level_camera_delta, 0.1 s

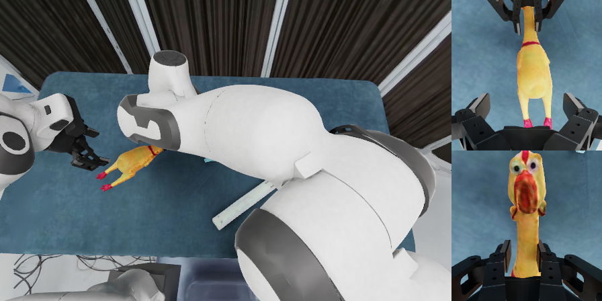R -209 712 324, -26 95 -17, 54 0 -84, 29. L -340 595 255, 29 94 16, 48 0 -88, 85. Camera 844, -1 92 38, 100 1 0

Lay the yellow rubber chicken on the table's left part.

R506486501499506504471 L512498501501500499500
